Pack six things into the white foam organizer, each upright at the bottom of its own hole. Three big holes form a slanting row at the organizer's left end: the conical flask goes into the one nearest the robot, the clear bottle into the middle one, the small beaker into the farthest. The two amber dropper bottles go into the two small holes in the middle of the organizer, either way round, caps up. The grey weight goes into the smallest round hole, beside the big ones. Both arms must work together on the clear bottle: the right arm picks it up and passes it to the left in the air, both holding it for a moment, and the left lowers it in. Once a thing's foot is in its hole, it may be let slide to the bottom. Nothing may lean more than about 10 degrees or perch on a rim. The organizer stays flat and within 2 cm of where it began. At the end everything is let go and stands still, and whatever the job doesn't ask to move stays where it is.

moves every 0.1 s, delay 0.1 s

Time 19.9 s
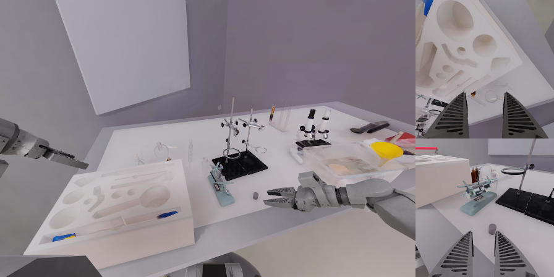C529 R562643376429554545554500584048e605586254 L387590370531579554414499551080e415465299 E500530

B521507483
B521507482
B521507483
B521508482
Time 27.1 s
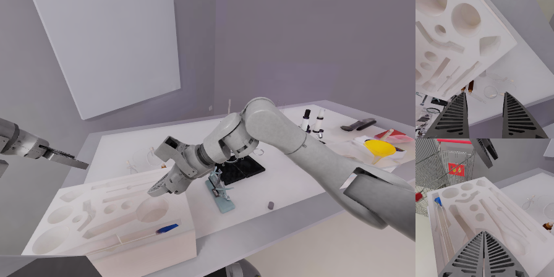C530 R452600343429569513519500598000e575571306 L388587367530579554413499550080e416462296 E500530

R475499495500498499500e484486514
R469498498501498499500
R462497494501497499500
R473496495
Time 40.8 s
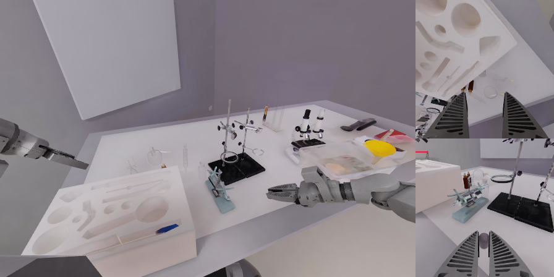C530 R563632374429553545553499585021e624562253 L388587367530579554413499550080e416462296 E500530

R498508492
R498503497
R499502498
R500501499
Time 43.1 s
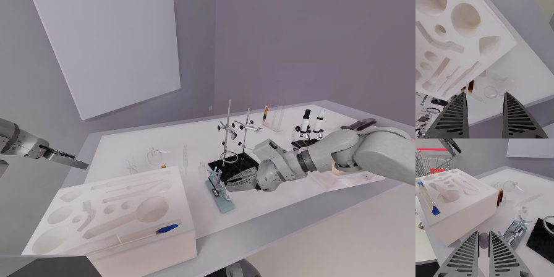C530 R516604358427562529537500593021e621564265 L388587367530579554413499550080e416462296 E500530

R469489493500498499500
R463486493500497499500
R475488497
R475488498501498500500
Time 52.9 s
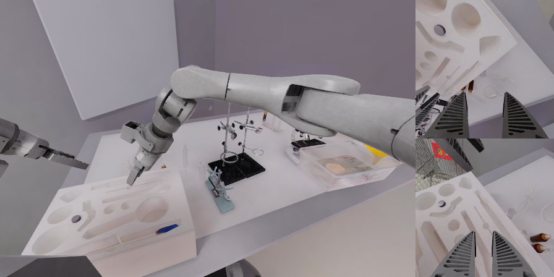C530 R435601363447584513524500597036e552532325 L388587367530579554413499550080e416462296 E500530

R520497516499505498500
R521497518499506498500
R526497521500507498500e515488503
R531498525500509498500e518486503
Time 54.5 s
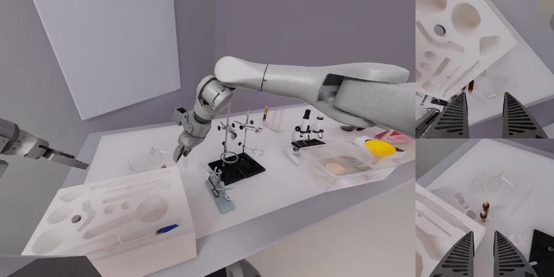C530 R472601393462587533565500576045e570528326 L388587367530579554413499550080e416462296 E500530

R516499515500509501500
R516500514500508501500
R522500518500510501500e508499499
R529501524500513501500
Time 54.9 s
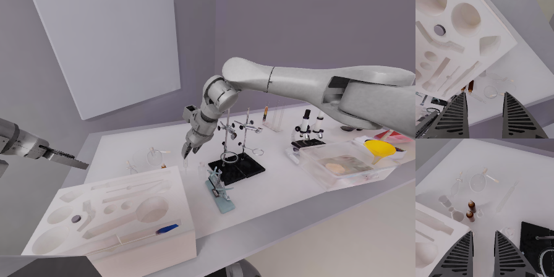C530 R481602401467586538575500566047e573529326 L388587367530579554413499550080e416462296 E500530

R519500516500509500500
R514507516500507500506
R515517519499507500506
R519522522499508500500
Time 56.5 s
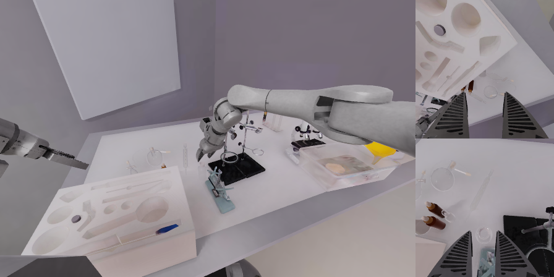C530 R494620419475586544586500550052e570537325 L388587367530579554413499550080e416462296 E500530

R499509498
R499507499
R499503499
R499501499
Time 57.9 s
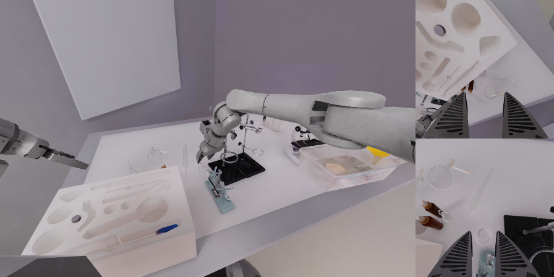C530 R494625419475587543586500551052e568539324 L388587367530579554413499550080e416462296 E500530

R494519505
R495515504
R496510503
R497504502501500500495 Le497498495
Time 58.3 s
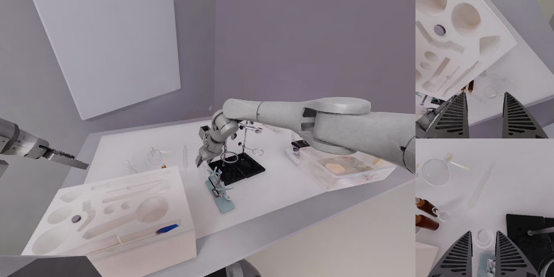C530 R493632421475587543586500551052e564542323 L388587367530579554413499550080e416462296 E500530

R498501501501500500495 Le497498495
R499499501500500500490
R499499501500500500490
R499499501500500500490
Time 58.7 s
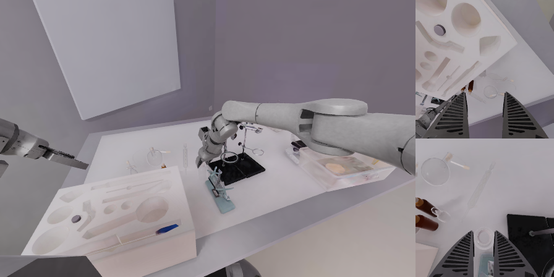C530 R492633421475587543586500551041e563543323 L388587367530578554413499550080e416461295 E500530

R500498501501500500490
R500498501501500500490
R500499501500501500490
R499499501500501501495
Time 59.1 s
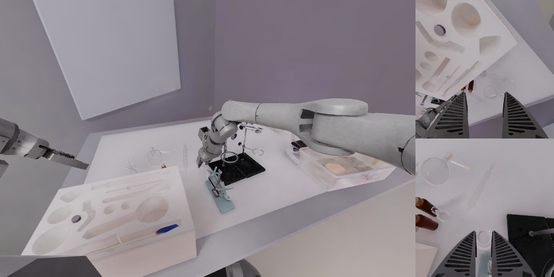C530 R493633421475587543586500551033e563543323 L388587367530579554413499550080e416461295 E500530

R499499500500500501495
R498488502500500500495
R497478504500500500505
R495467502
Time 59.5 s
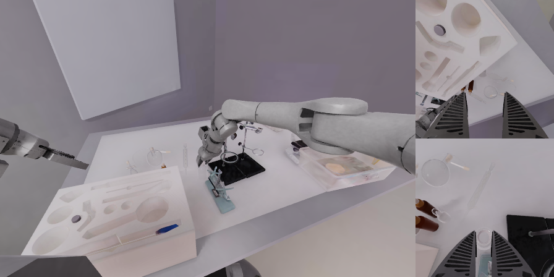C530 R492630421475587543586500550033e563541324 L388587367530579554413499550080e416461295 E500530

R495463499
R495464497
R496464496
R495463495e498490502
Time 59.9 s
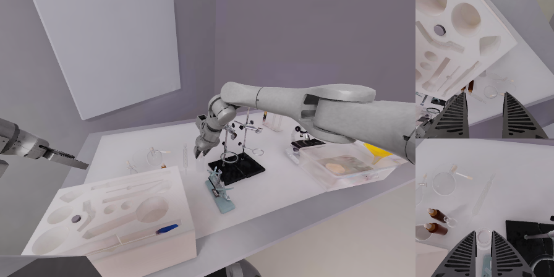C530 R490617421475586543586500550033e563536325 L388587367530579554413499550080e415461295 E500530

R494462495e496490502 Le496498494
R498482494 Le496498494
R494480492 L506498500501500499500
R491471491 L514499499502502499500
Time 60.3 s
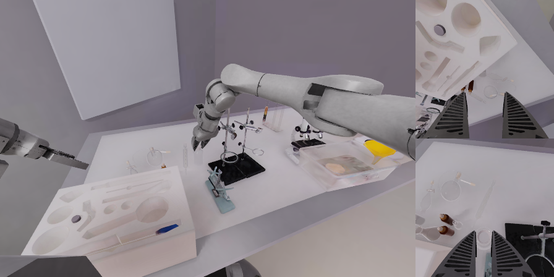C530 R488605419475586543587500550033e562532326 L388587367531579554413499550080e415461294 E500530

R488464490 L518498499503503498500
R492478493 L512498500502502499500
R489481489500497500500 L519498499503503498500
R484479483500496500500 L530497499504505497500
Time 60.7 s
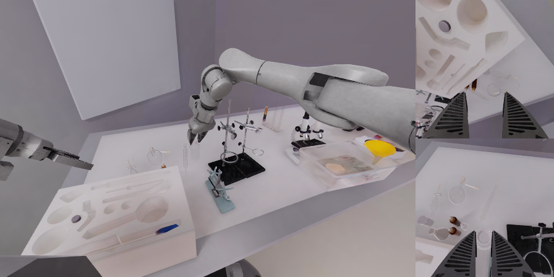C530 R484595416474587543586500550033e561528327 L393587366533577555415500552080e415460293 E500530

R479474480501496500500 L536496499505506496500
R477480477501496499500 L537496499506506496500
R475484475500496499500e500482501 L538496498506506496500
R474486474500496500500e502480501 L539496498505506496500e503501503
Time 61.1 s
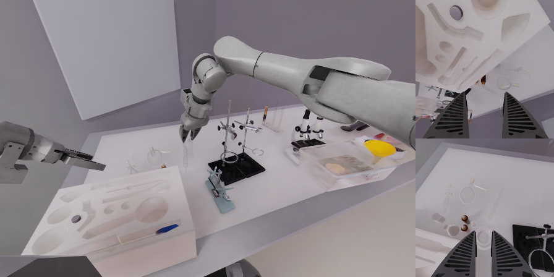C530 R476589407473587541584500555033e560525327 L406586365541571557419500558080e414459292 E500530

R484484489 L525496499503504498500e504501504
R484491486501497500500 L524498498503504498500
R480497478500496500500 L532497498505505496500
R474496472500495500500e499486500 L539497498505506495500
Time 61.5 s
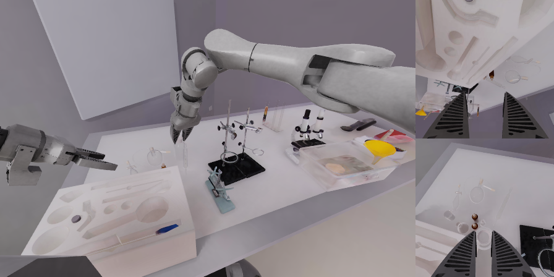C530 R468585400471587540581500558033e559520327 L417585365547567558423499563080e415460293 E500530

R484497483e502482500 L524498498503504497500
R482492486502497501500 L521501501502503498500
R478495480501497501500 L527503503503503497500e504508511
R474499472500496500500 L533504503503504497500e504510514
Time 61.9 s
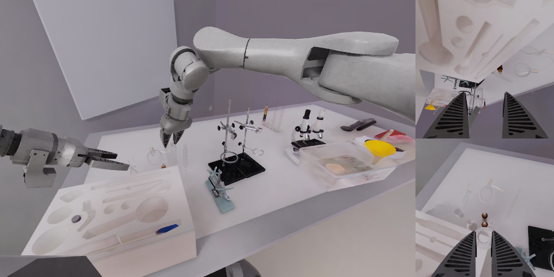C530 R461584392469586539578500562033e559516328 L428584365553562558426500567080e415461294 E500530

R483500483500497500500e495483499 L521504501502503498500
R482499482500497500500e496480499 L516506504
R479492482502496500500 L517509509501501499500
R475496476501495500500 L519510509
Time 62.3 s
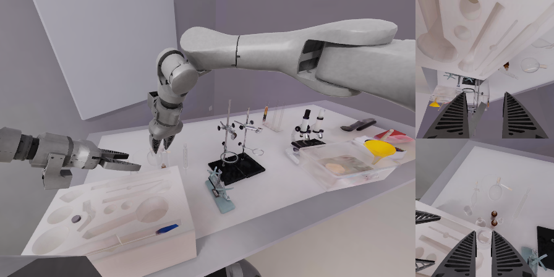C530 R453584383467587537575500566033e556512327 L436587367556559558428500569080e416464298 E500530

R485500484 L512507505
R489499488e495484498 L510508506500501499496
R490498489500498500500e497481497 L511509508
R488494491 L508510509
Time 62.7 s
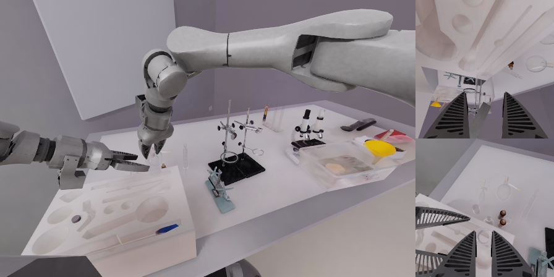C530 R447585377466587536573500568033e553509327 L442590370557559557429500570077e417467302 E500530

R491497492 L506509507
R496500495 L503506504
R499500498e500487498 L502504503
Re501485498 L503504505
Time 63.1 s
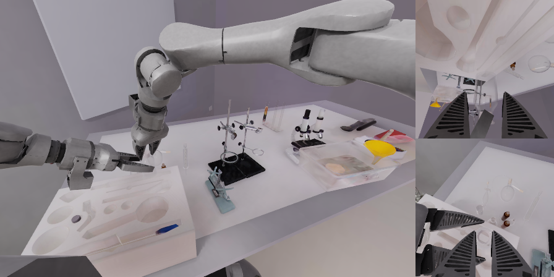C530 R444584374465587535572500569033e552506326 L444593372557558557429500570076e418470304 E500530

R498495501 L503504505
R499497500 L503505504
L503504504
L503504504
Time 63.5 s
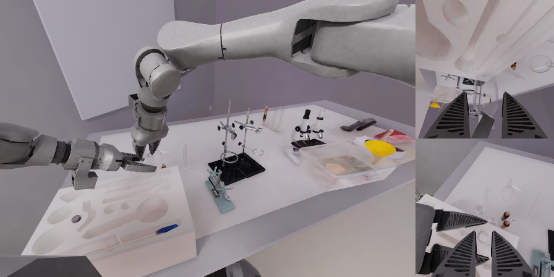C530 R444584374465587536572500569033e552503326 L446594374557558557429501570076e418471306 E500530

Re501490498 L501503503
Re501490498 L500502501500500501495
R498497501 L500500501500500501495
L501500500500500500490
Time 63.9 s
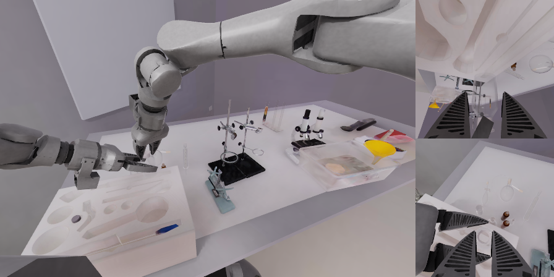C530 R444584374465587536572500569033e552501325 L446595375557559558429500570072e419471306 E500530

L501500500500500500490
L501499500500500500490
L500500500500500500490
L500500500500500500490
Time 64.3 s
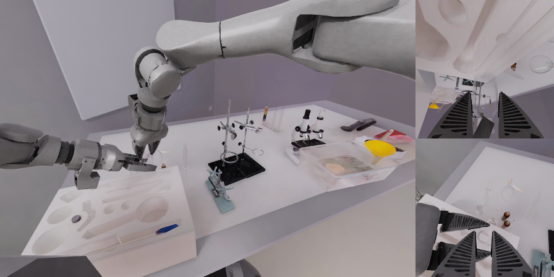C530 R444584374465587536572500569033e552501325 L446595375557559558429500570058e419471306 E500530

L500500500500500500495
L500500500500500500495
L500499500501500500495
L500499500501500500505
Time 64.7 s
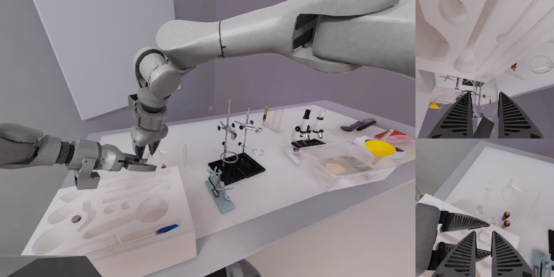C530 R444584374465587536572500569033e552501325 L446595375557559558429500570058e419471306 E500530

hold
hold
hold
hold
R501500500500499500514
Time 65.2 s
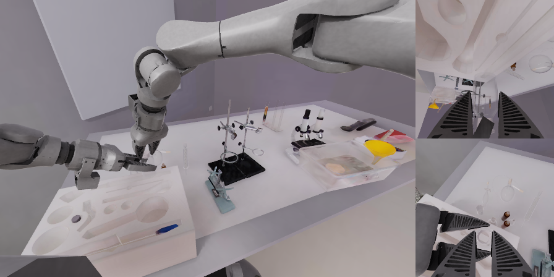C530 R444584374465587536572500569033e552501325 L446595375557559558429500570058e418471306 E500530

R501500500500499500512
R505491496500500500507
R508482491
R515474490e517475496
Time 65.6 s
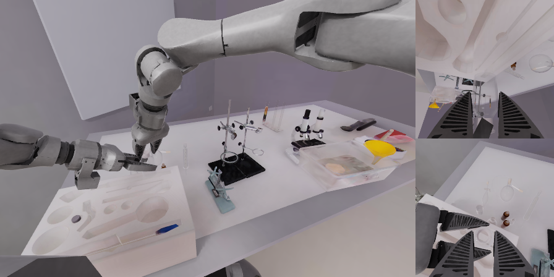C530 R445582373465587536572500569043e553499325 L446595375557558558429500570058e418471306 E500530

R522472492501501500500e522472494
R522473495
R527482500500503500500 L494500496499499500500
R532489504499505499500 L488500492500498500500
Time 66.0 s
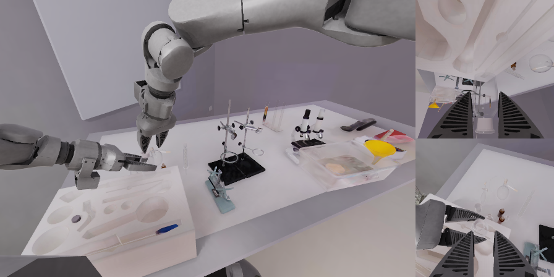C530 R453573370466587536573500568043e561491323 L446595375557558558429500570058e418471306 E500530

R536493506499505499500 L486500492500497500500
R537494506500505500500 L480499489500496500500
R538495507500505500500e529487491 L474498486500495500500
R537495507499505499500e526485490 L473497485501495500500
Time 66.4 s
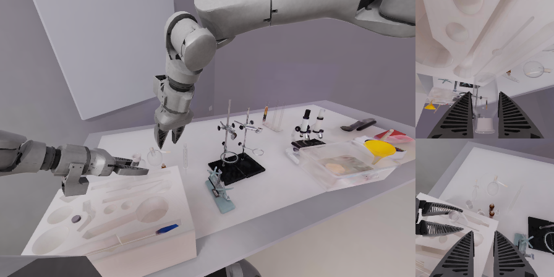C530 R467571373470588538578500563043e571488322 L438596370554559560425500566058e415472304 E500530

R535492507499505500500 L473497485501495499500
R535494505499505500500 L471498484501494499500
R537496504499505499500 L471499484501495500500
R537496505499505499500 L471499484501495500500e479500480
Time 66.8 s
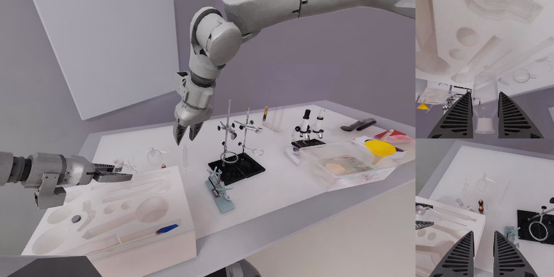C530 R481569376473588539583500556043e581485318 L426596363549559564420500560058e409473301 E500530

R538496505499505499500e523490486 L470498484501494500500e477499476
R537496505499505499500e523489485 L468499485501493500500
R533493504500504500500 L469499485501494500500
R533495504499504500500 L469498485501495500500
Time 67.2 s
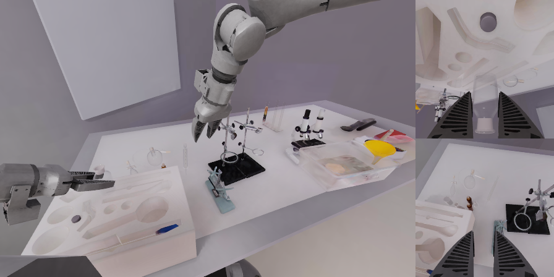C530 R496568378478589540587500550043e590482314 L413597355543559568416500553058e401473294 E500530

R533496504499504500500 L471498485501495500500e482500476
R526497503e513492488 L470499485501494500500e482499473
R519498501500502499500e508490489 L469500485501494499500
R513495502 L472499485500495499500
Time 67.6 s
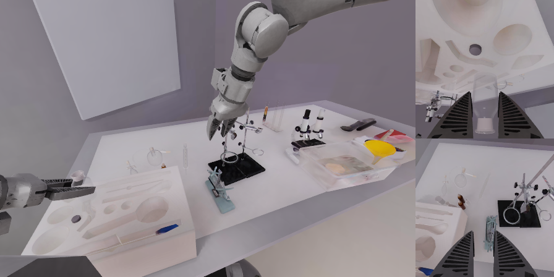C530 R508568380480590540589500545043e597481310 L401597348538559571412500547058e395474286 E500530

R507497500 L471498487501495500500
R503500498 L473498488501495501500e489500479
R500500498 L482498493501496500500e491498479
R500500498e498492496 L486500495
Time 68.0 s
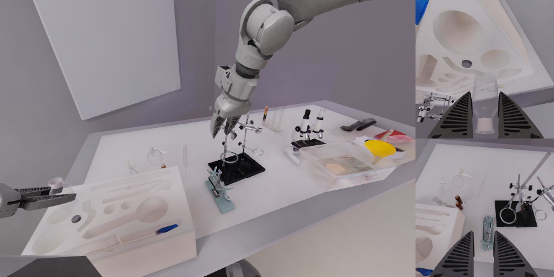C530 R510566381481589540590500544043e598480308 L390597342533559574409500541058e391475280 E500530

R500500498e498491496 L486503494500498500500
R499497499 L485505493500497501500
L488503495e494502487
L493503498501499500500e494502486
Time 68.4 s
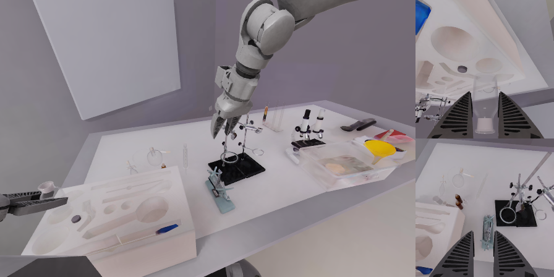C530 R511567380481590540590499545043e597478308 L385598339530559575408499538058e389477276 E500530

L496505500
L497507500
L496507499
L497507499
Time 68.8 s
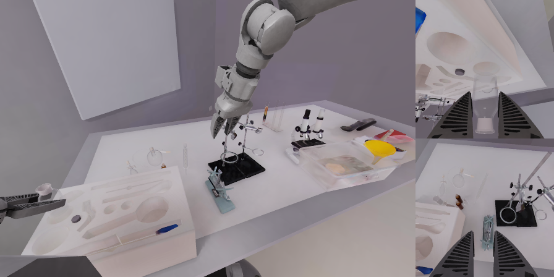C530 R511566380480590540590500545043e597478308 L384600339530558576407499537058e387478273 E500530

L498508499499499500500
L499505500e497501492
Re498495498 L500503500e498499492
Re498495498
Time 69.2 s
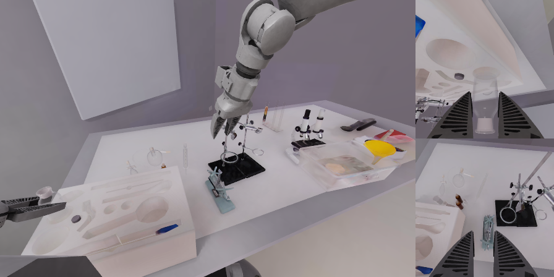C530 R511567380481590540590500545043e597478307 L383602338530559575407500537058e386479272 E500530

hold
hold
L498501499
hold
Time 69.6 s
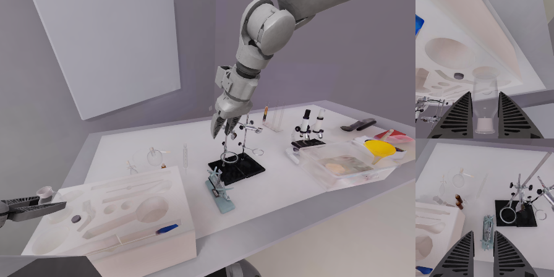C530 R511567380481590540590499545043e597477307 L383602338529559575407500537058e385479271 E500530

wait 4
L500504500
L501508501
L501512501
L502513501
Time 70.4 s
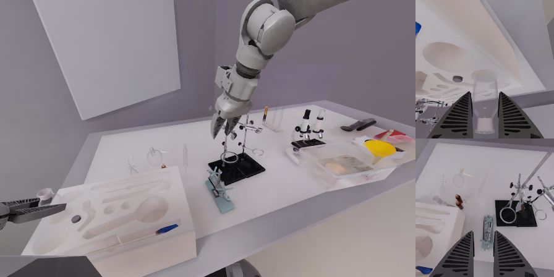C530 R511567380481590540589500545043e597477307 L383605338529559575407499536058e385481271 E500530

L501517501
L501519501
L501512500500500500514
L501504500500500500511
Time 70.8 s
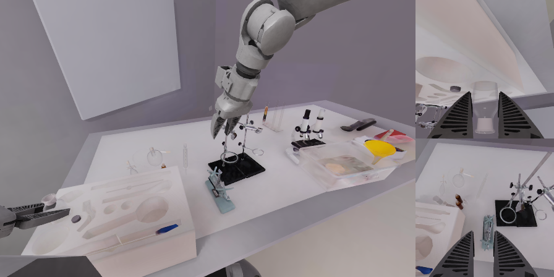C530 R511567380481590540589500545043e597477307 L383611338529559575407499536060e383486271 E500530

L501500502501500500507
L501500502
L503488503
L503475504500500500500
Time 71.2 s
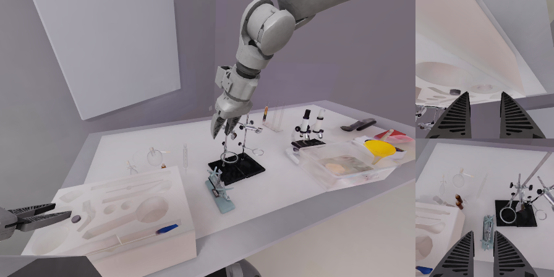C530 R511567380481590540589500545043e597477307 L383611338529559575407499536068e383486271 E500530

L509475513496496502500
L516482521491493503500
L517488519491494503500
L517496517491493503496
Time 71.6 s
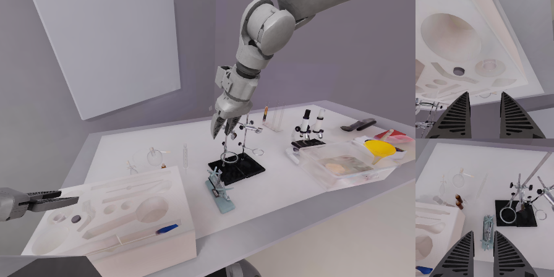C530 R511567380481590540590500545043e597477307 L388603345524564573405500531068e391472276 E500530

L520500522490491503500
L521502519489493503500
L519503517488493503500
L519503520488492503500
